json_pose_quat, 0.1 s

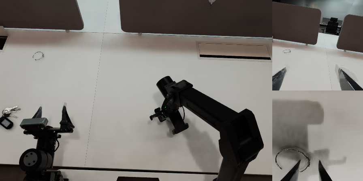R 294 -105 18, -5 11 -99, -46 88 12, 26. L 244 312 199, 100 5 3, 5 -99 14, 86. Camera -2 17 875, 44 0 -90, 3 -100 1
{"right": {"position": [0.294, -0.105, 0.018], "rotation": [0.013, 0.238, -0.969, -0.059], "gripper": 0.026}, "left": {"position": [0.244, 0.312, 0.199], "rotation": [0.031, 0.694, 0.066, 0.716], "gripper": 0.086}}

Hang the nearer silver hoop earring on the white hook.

{"right": {"position": [0.294, -0.106, 0.015], "rotation": [0.012, 0.238, -0.970, -0.056], "gripper": 0.027}}
